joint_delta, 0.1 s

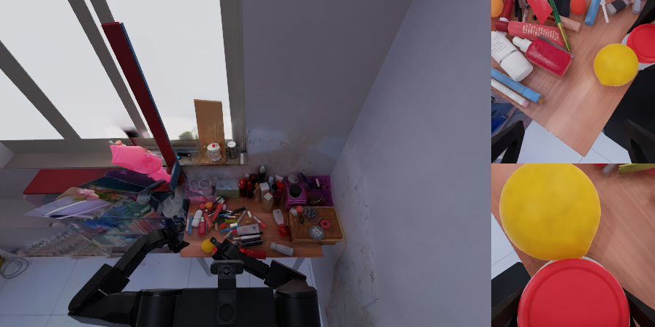R joints -20 9 65 -93 -21 -10 58, 322 103 19, 33 47 -82, 82 -58 0, 72. L joints 12 -61 -28 104 55 -29 -48, 356 280 133, 33 -47 -82, -82 -57 0, 85. Camera -74 -65 1241, 64 1 -77, -1 -100 -2

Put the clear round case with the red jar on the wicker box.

R501503499494500499502491 L500500500500500500500502
